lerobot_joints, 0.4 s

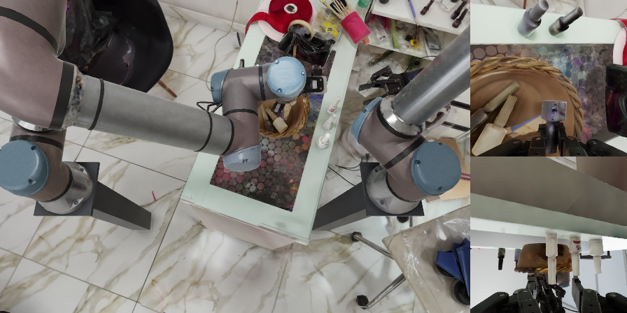R joints 38 -73 134 -76 -63 -172, 271 -405 84, -16 96 -22, -99 -17 1, 45. L joints 2 -64 101 -138 -67 32, 261 -164 104, 40 -17 -90, 79 -42 43, 16. Camera -206 -8 897, 33 -1 -95, 0 -100 1
{"right_j1.pos": 38.2, "right_j2.pos": -73.0, "right_j3.pos": 134.1, "right_j4.pos": -76.0, "right_j5.pos": -62.6, "right_j6.pos": -171.7, "right_grip.pos": 52, "left_j1.pos": 1.9, "left_j2.pos": -63.9, "left_j3.pos": 100.6, "left_j4.pos": -137.9, "left_j5.pos": -66.6, "left_j6.pos": 32.5, "left_grip.pos": 18}

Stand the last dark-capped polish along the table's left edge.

{"right_j1.pos": 38.2, "right_j2.pos": -73.0, "right_j3.pos": 134.1, "right_j4.pos": -76.0, "right_j5.pos": -62.6, "right_j6.pos": -171.7, "right_grip.pos": 52, "left_j1.pos": 4.1, "left_j2.pos": -73.8, "left_j3.pos": 129.4, "left_j4.pos": -182.4, "left_j5.pos": -70.4, "left_j6.pos": 24.0, "left_grip.pos": 0}
